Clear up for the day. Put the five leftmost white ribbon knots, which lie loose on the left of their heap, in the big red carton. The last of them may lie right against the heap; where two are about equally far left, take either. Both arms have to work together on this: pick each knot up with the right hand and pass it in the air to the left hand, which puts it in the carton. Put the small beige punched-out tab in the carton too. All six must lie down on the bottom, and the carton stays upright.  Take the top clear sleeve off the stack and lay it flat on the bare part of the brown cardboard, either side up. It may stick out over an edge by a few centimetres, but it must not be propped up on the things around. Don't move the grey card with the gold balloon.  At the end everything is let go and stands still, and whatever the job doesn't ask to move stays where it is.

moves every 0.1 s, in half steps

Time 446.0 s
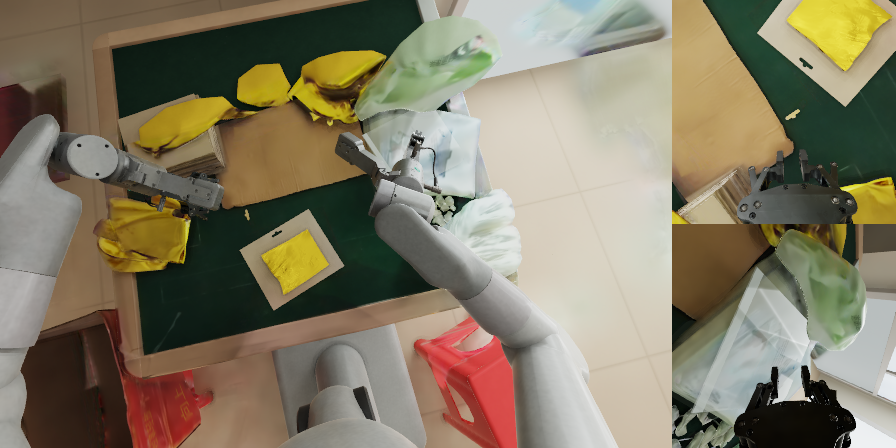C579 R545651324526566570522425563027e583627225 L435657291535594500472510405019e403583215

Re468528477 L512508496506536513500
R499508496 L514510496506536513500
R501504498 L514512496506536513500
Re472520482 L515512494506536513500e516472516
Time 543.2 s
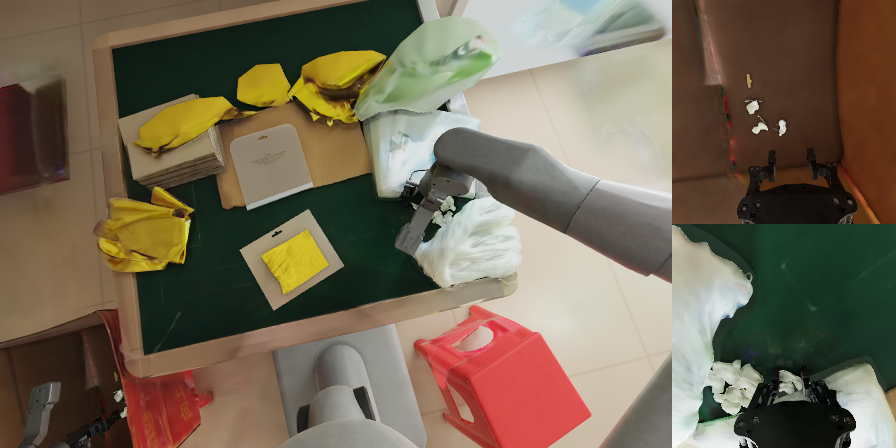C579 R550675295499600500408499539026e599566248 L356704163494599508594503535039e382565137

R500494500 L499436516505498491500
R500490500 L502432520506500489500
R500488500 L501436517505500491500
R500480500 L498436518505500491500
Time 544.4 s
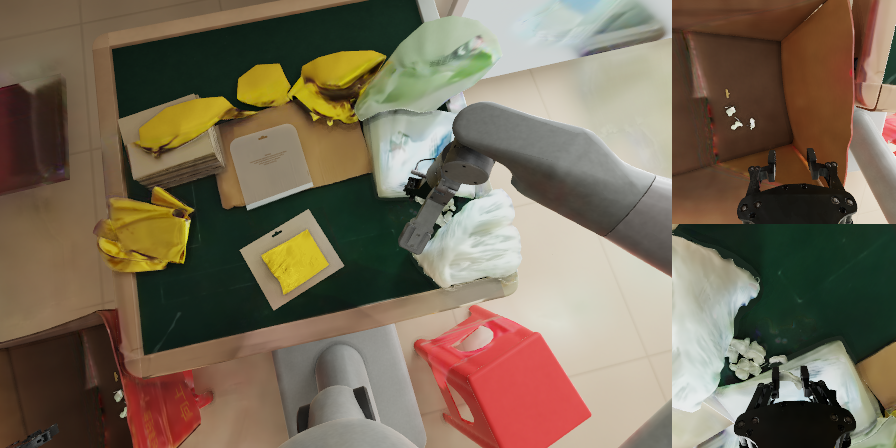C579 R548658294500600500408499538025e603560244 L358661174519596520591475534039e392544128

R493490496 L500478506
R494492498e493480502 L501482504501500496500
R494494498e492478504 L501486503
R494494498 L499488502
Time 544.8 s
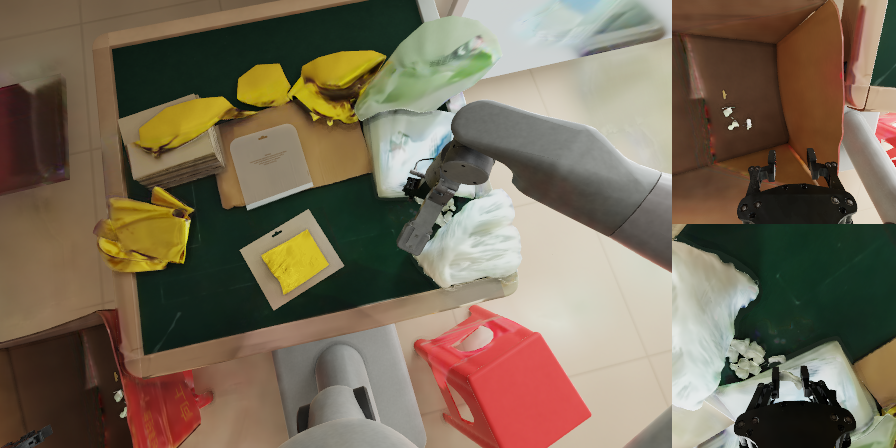C579 R547656293500600500408499539025e602558244 L358658175520596521590473534039e393542128

R495496496 L499486502501500498500
R495496496 L501486503
R496496499 L499490502501500498500
L500496500
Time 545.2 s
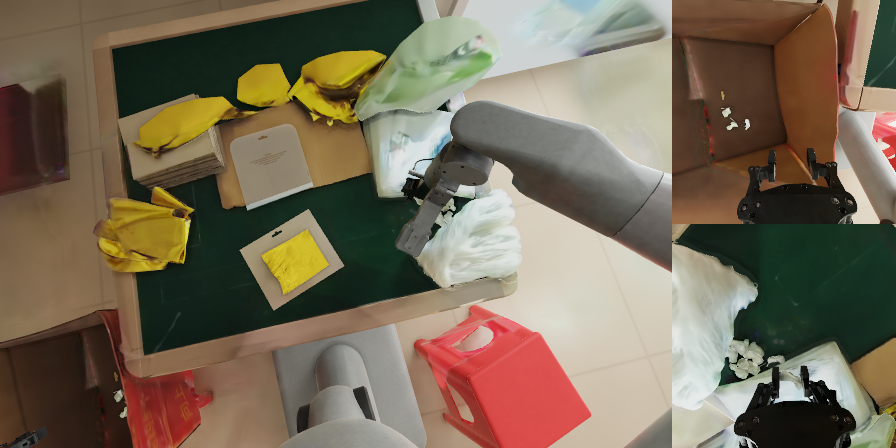C579 R546655293499600500408499538025e602557244 L358655176522595522590472534039e394542127

hold
hold
hold
R478492482494504506490 L518498510503500491532
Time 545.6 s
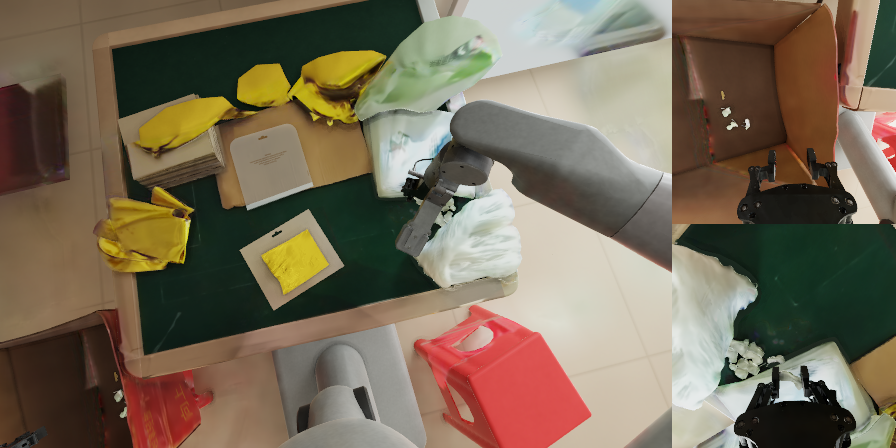C579 R546655292499600499408499539025e602557244 L359655176523595522589471534043e393542128

R456482467485508514490 L535496522506500483532
R446478461482510517490 L544496532506500481522
R445480463482510517490 L547496535506500481505
R446484461481510519490 L550496533507502479500
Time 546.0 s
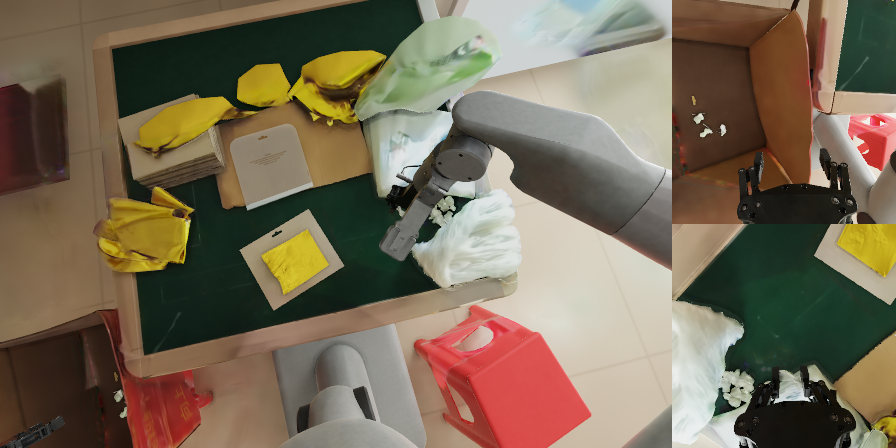C579 R534651284486598487412493546025e602557245 L367654182535590526585458532070e392544128

R444486460481510519490 L550496533507502479500
R444490460481512519490e492496506 L547496535507500479500
R441490461481512519490e489496507 L549494535509500480500
R443492462482510517490 L550494533509502480500
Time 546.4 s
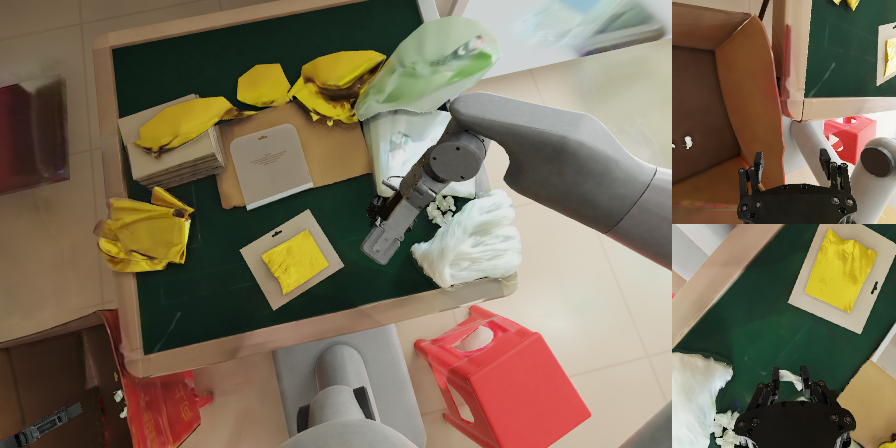C579 R524648277472593476416489554025e601557246 L376653188546584529579446530070e390546129

R441494463482510517490 L550494533507502479500e492524499
R439496461481510519490 L549496535507500479500e489526501
R439498461481510519490 L549494535507500479500
R439500461479510518490 L550494533507500479500
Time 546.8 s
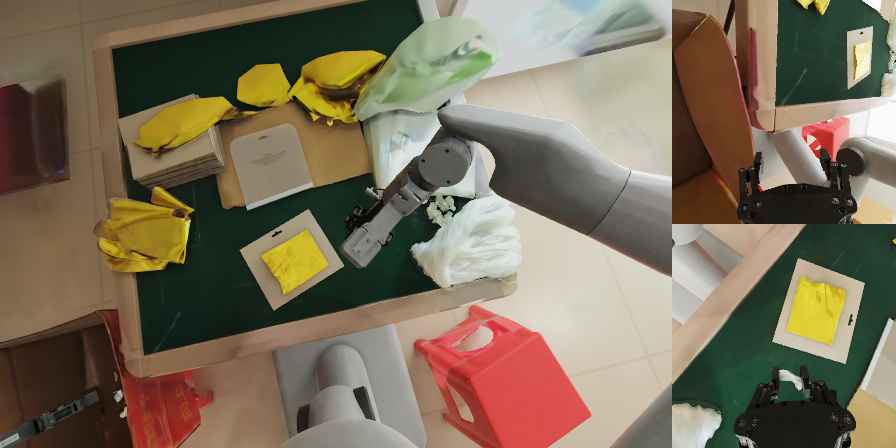C579 R512646269458585467423486562025e599559247 L385652194558575533570434527070e388550130

R437502460480510516490 L550494533507502479500
R438504465482512517490 L550494533507502479500
R437504462481512519490 L550494533507500479500
R437504460479510518490 L550494533507500479500
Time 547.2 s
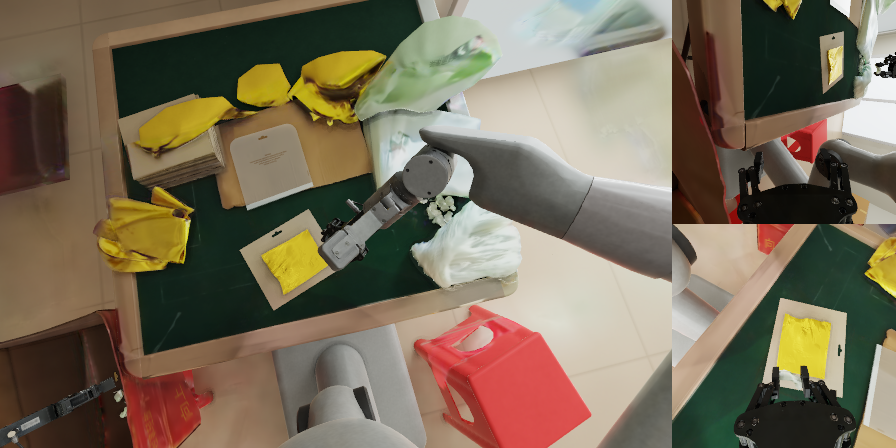C579 R497646261443571459431485571025e597564250 L396650201569563536559422522070e386555132

R437504460479510518490e491544509 L553494532507502479500
R439504463481510519490e491548508 L552494534508502477500
R439504463479512518490 L550494533508500477500
R437504460479510518490 L548494533507500479500
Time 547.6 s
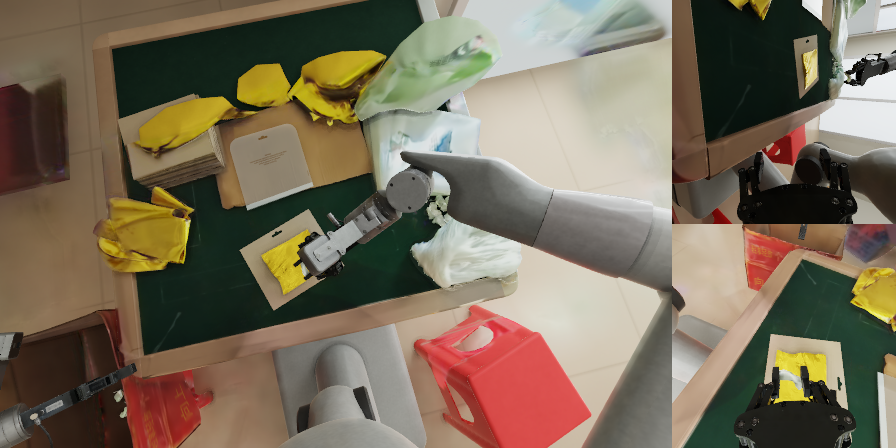C579 R484646254431557455439487578025e594572252 L406649208578550539547413518070e384561135

R437504460479510518490 L549494531507500479500
R437504462479510518490 L551494532507502479500
R437504462479510518490 L551494532507502479500
R437504462481510519490e481558500 L551494532507500479500
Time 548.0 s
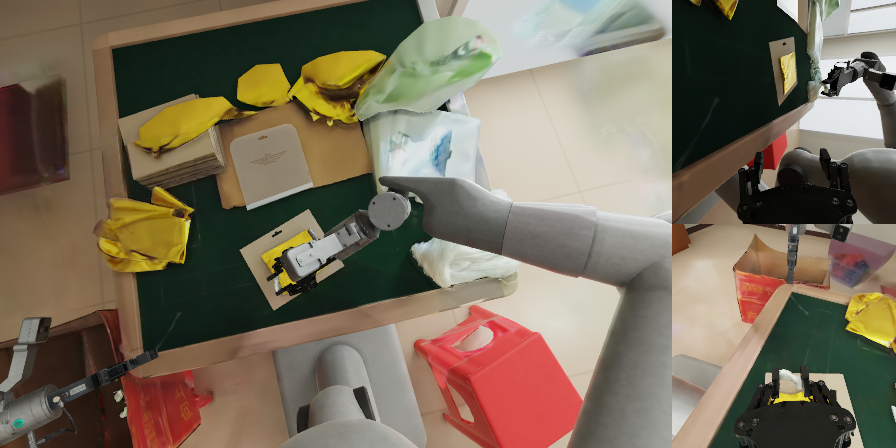C579 R471646247421540454446490584025e589579253 L415647214584537540534407513070e382566138

R439504461482512517490e482562498 L549494531507500479500
R439504461479512518490 L551494532507502479500
R437502460477510518490 L551494532507502479500
R437504462479510518490 L549496531507500479500
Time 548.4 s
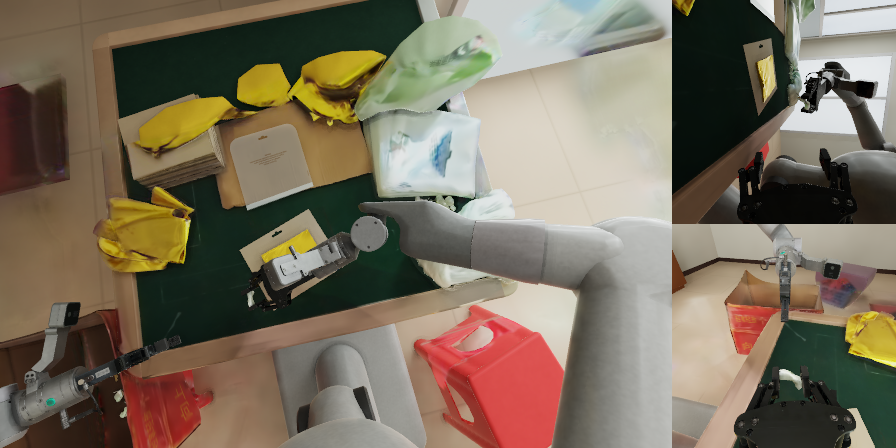C579 R460645241414525456453495588025e585589253 L424646220588524541522403509070e381572142

R438504465481510519490 L546496528507500479500
R464506475486506510490 L530498516504500487500
R468506481495502503490e484530492 L525500513
R465502486e482526496 L527500515
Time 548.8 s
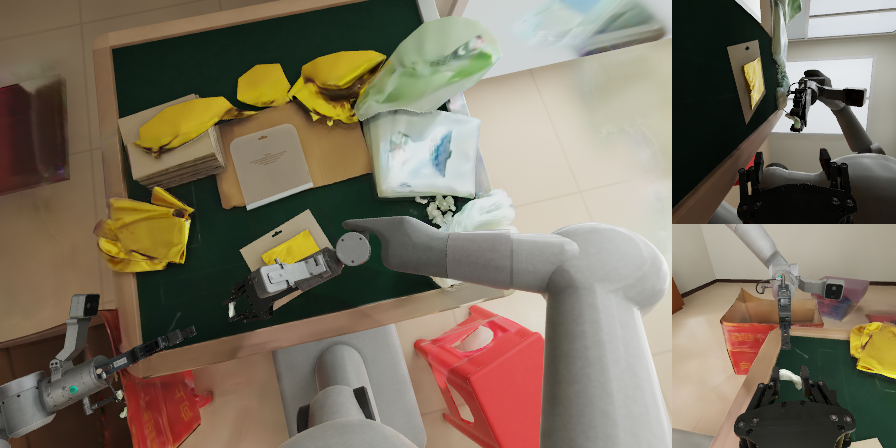C579 R450646235411515458457499590025e579597253 L431646224590515542514401506070e380578145

R464498482 L531496515501502496500
R473500487 L523496514
R478502489 L517496512
R482502492 L514496509
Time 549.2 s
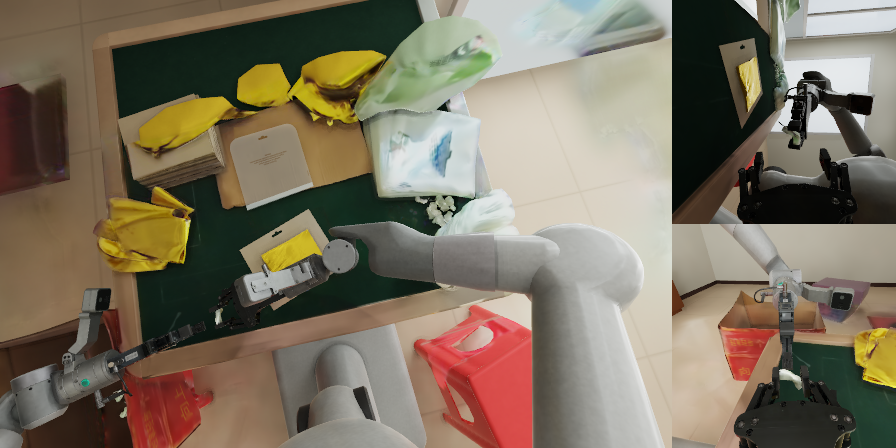C579 R444646232411514458457499590025e575600253 L435646226590514541512401506070e380579146

R485502493 L513496506
R487502496 L513498506
R487504496 L512498508
R487502496 L510498508
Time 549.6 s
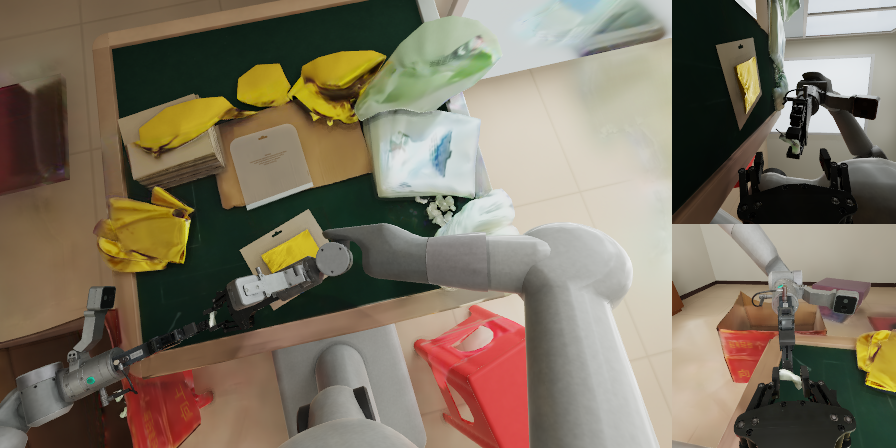C579 R442646231411514458457499590025e573600253 L437646227590514541512401506070e380579146

R487502494 L510496508
R491502495 L509496505
R496502499 L505498504
hold
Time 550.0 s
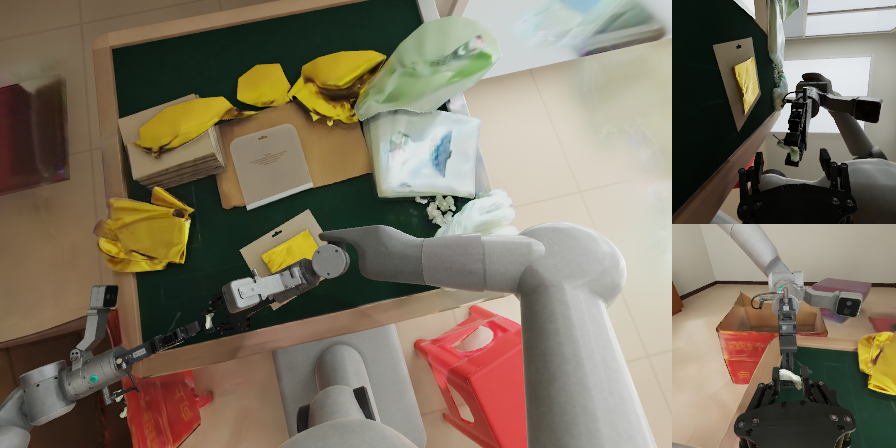C579 R440646230411514458457499590025e572601253 L439646228590513541512401505070e380580146

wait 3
L506506506
L511512510498498499500
L520508511498498499475
L525504508500500500475
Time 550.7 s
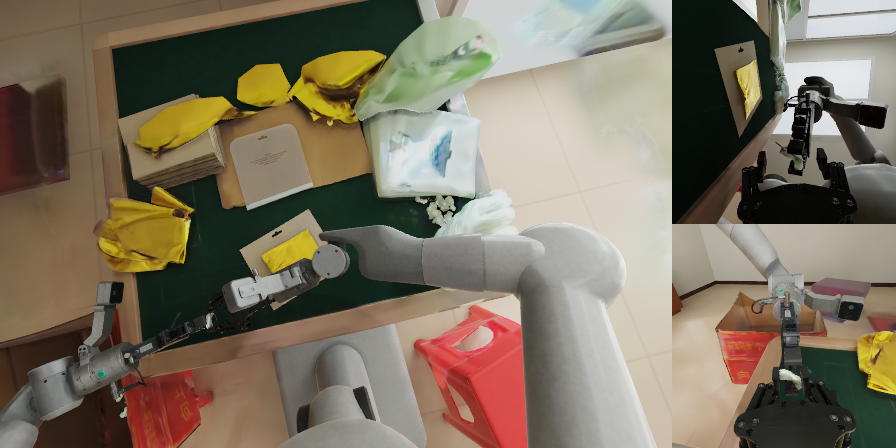C579 R440646231410514458457499590025e572601253 L441647230590514542513401506056e380581147

L518500504500500500460
L508500501500500500460
L501500498500500500462
L501500498500500500476
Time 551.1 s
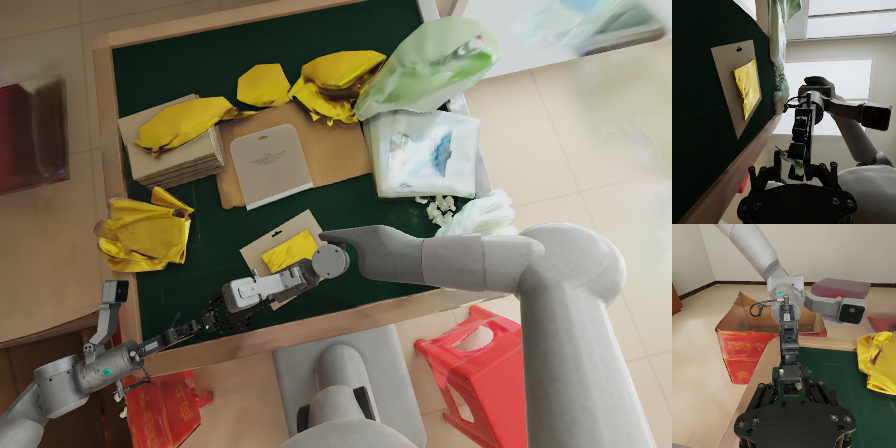C579 R440646231410514458457499590025e572601253 L442647231590514542513401506025e380582148

L501500498500500500476
L501500498500500500476
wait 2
R500502500498502499518
R500502500498502499518
R500500500500500500515
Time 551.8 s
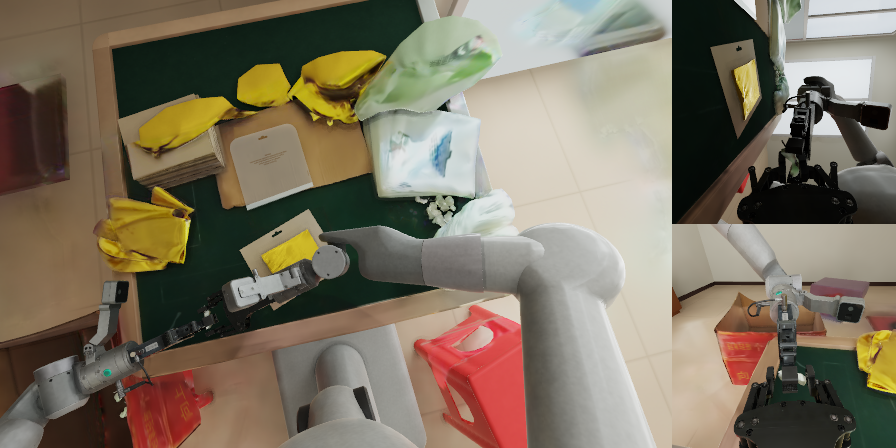C579 R440646231410514459458500591038e572601253 L443647230590514542513401506015e380582148

L500500500500500500486
L500500500500500500486
L500500500500500500486
hold
R522498509 L480500491
R544500521497502501500 L458500480
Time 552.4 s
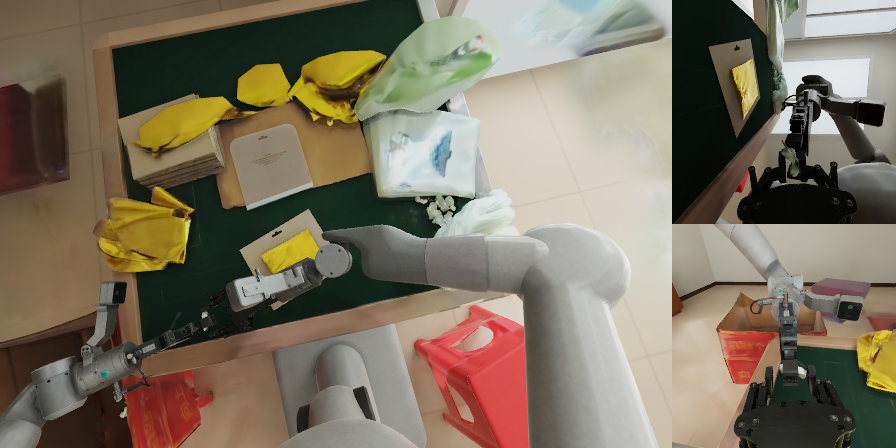C579 R442646231410514458457499590041e573601253 L442646230590513542512401505015e380581147

R559504532503498497500 L440506472496500507490
R563504532508494494500 L437508467494500513490
R561500537516490490500 L436506464494498519490
R561502537520486490500e537472497 L438504465492498523490
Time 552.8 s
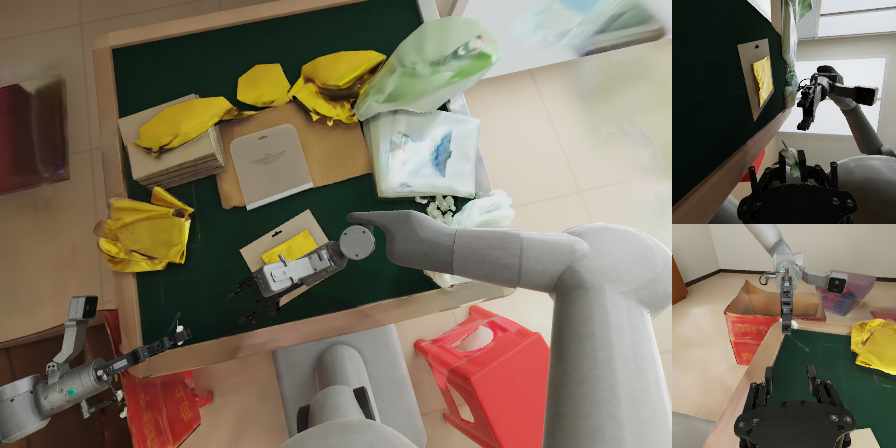C579 R456647238414521454452495588041e582595253 L428648222588523541522403509015e381574143

R560502541521486488500e533474496 L441504463492498525490
R559502543521488488500 L441504463493498527490
R559500543521486488500 L439504461491498527490
R559500543521486488500 L439502463492498525490
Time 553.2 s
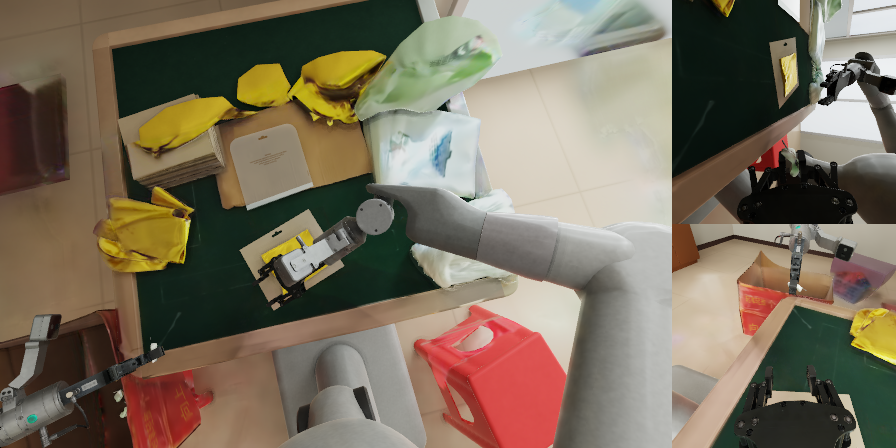C579 R467647244421534449443488581041e587589252 L418649215582539541537408514015e382565138

R561502544521486488500 L441502463492500525490
R561502544520486490500e521482494 L441504463492500525490
R559502543520486490500e519486494 L441504463494498525490
R558500540520486490500 L439504463491498527490
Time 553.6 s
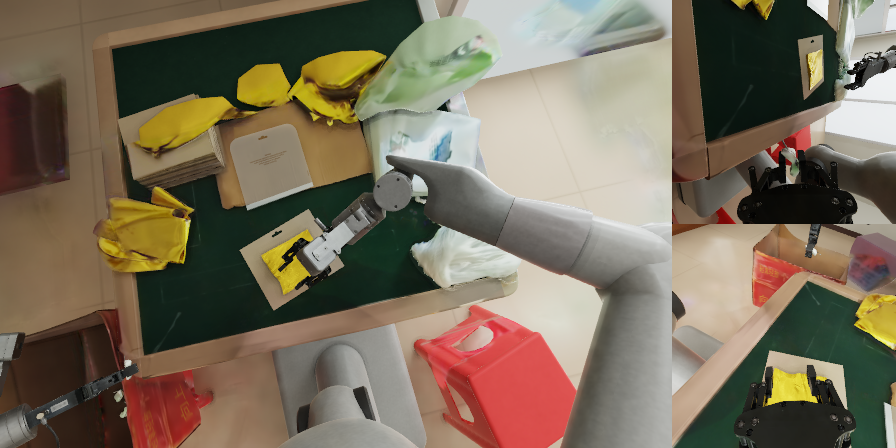C579 R481648253431549447432481571041e591584252 L404650206573557538554418520015e385557133

R558500540521486488500 L439502463491498527490
R559500543521486488500 L441502463492498525490
R560502541521486488500 L439506463494500525490
R560502541521486488500 L439508463493500527490e514466496
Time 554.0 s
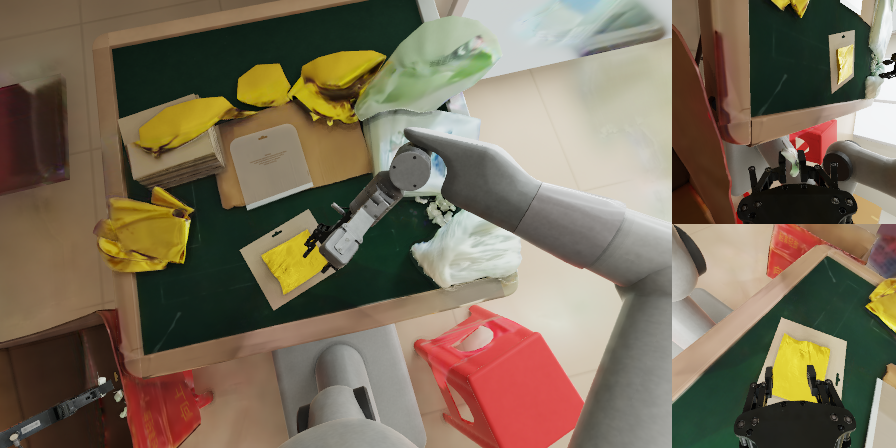C579 R493649260442563448423478559041e593579251 L392651199561571535567430525015e388551130

R560500541520486490500 L439512463491498528490e514466496
R560500541520486490500 L442516460489498528490
R562502542521486488500 L443522462491498528490
R560502541521486488500 L443526462490498530490
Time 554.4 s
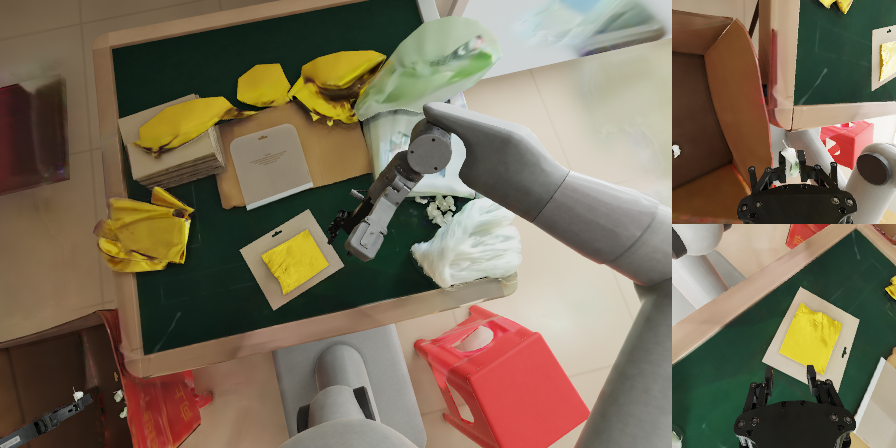C579 R506650268453575452415477547041e595575251 L380655191544585530580448530015e391546129

R560502541521486488500 L447530461490498530490
R561500539519486487500e505466497 L451532465490500530490
R561500539518486489500e504462499 L454540466489500526490
R564500542521486488500 L458544469491500522490
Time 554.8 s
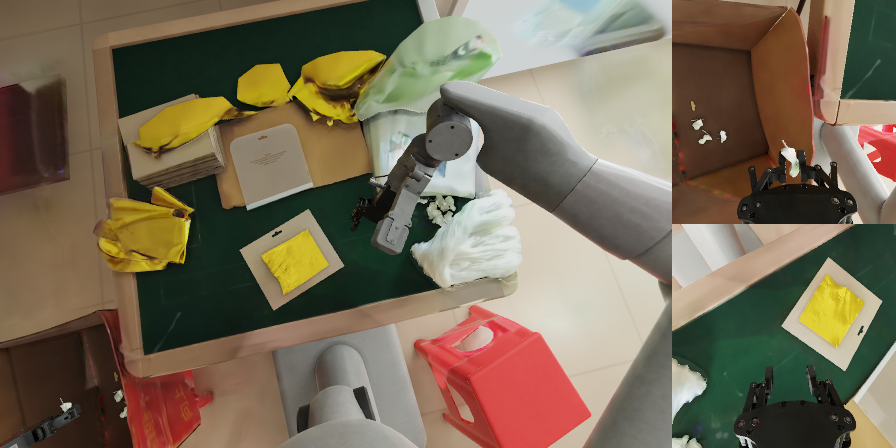C579 R519650276465584459408479534041e596570250 L370662184525594524589468533014e392544129

R562502542521486488500 L462550468492500518490
R561502539521486488500 L463554471493500515490
R561506537521486488500 L469560473494500513490
R560508535521484488500e506470494 L472562476494500513490
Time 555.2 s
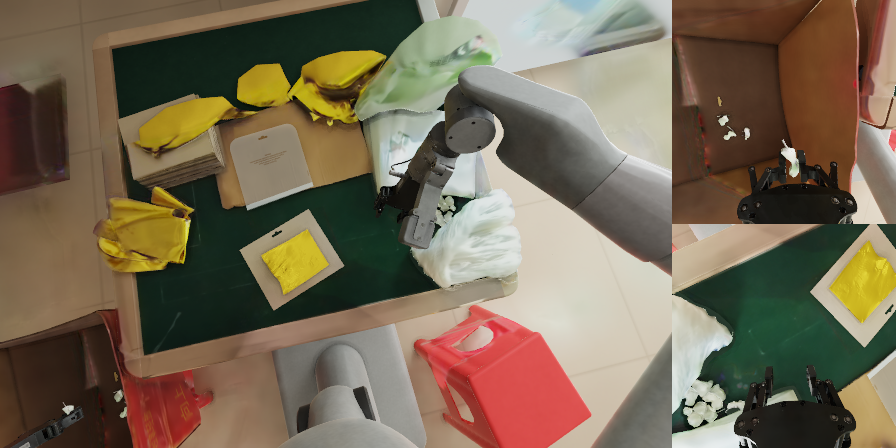C579 R530651283476592469404482522041e599568249 L363672179516597521591478534014e389548130

R559516532521484488500e504470495 L476564477492500512490
R558518534521484488500 L479566480492500512490
R555528531521484488500 L484568484494500513490
R552534528521484488500 L486570485494500511490
